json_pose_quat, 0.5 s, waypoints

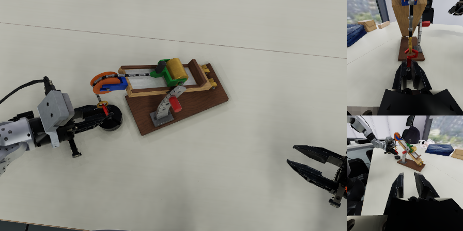R 227 -195 111, 38 91 -18, 92 -38 -1, 21. L 287 129 46, 49 -83 -25, -86 -51 -1, 7. Camera 59 -22 681, 35 4 -94, 12 -99 0
{"right": {"position": [0.227, -0.195, 0.111], "rotation": [0.358, -0.639, -0.424, -0.533], "gripper": 0.021}, "left": {"position": [0.287, 0.129, 0.046], "rotation": [0.300, 0.686, -0.394, 0.533], "gripper": 0.007}}

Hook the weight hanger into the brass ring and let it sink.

{"right": {"position": [0.226, -0.194, 0.111], "gripper": 0.022}, "left": {"position": [0.285, 0.129, 0.042], "rotation": [0.300, 0.690, -0.394, 0.528], "gripper": 0.000}}
